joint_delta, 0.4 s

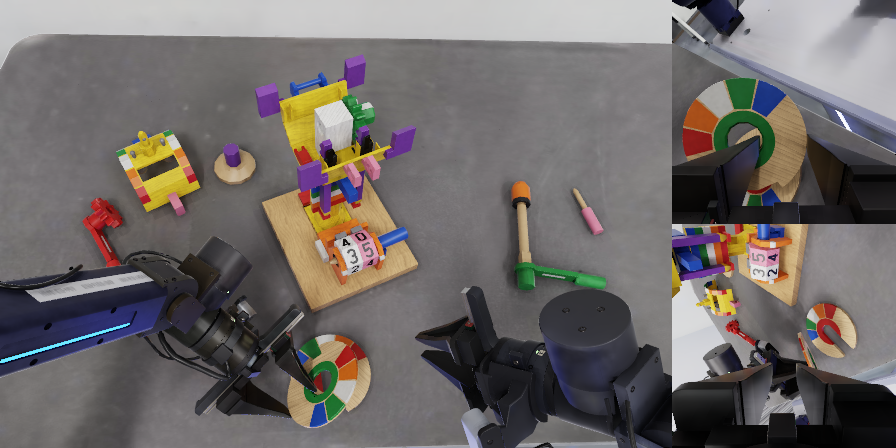R joints 41 41 36 -35 -13 -85, 168 -111 177, 40 66 -63, -57 -36 -74, 21. L joints -34 95 44 -31 54 -66, 138 33 60, -41 -71 -57, -59 68 -43, 39. Camera 8 -2 700, 51 -2 -86, 0 -100 2

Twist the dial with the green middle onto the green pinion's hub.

R575580467586481413501 L501501498503508506461
